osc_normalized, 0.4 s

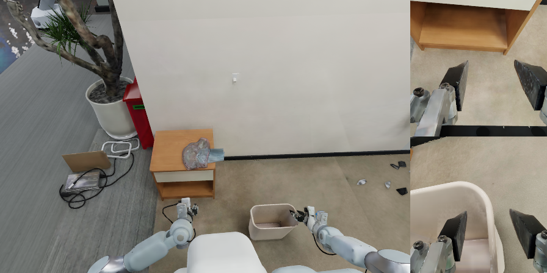R 423 -522 265, 72 13 -68, -4 -97 -23, 48. L 452 92 423, 70 -10 -70, -3 -99 12, 49. Camera -59 35 1538, 67 -4 -74, -9 -100 -2

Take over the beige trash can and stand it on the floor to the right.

[-0.195, -0.045, 0.306, -0.005, -0.002, 0.000, 0.05, 0.000, 0.000, 0.000, 0.000, 0.000, 0.000, 0.04]
